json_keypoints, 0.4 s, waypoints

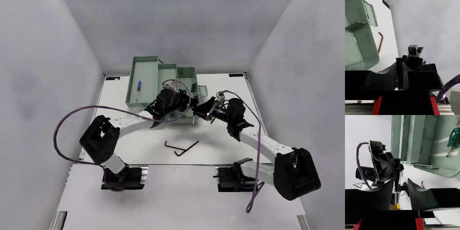R 279 -81 222, 57 80 -17, 11 -28 -95, 40. L 318 -83 236, 57 -79 -21, -14 -35 93, 17. Camera -119 23 854, 51 2 -86, 0 -100 -2
{"right": {"points": [210.9, -177.3, 242.4, 275.9, -72.4, 250.8, 282.7, -89.1, 193.7]}, "left": {"points": [250.0, 12.5, 261.3, 315.7, -89.2, 252.7, 321.0, -76.2, 218.4]}}

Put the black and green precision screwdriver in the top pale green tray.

{"right": {"points": [187.9, -216.6, 248.4, 255.3, -113.2, 257.3, 262.0, -130.2, 199.7]}, "left": {"points": [250.1, 15.9, 254.3, 319.3, -80.8, 234.3, 322.1, -72.1, 214.3]}}
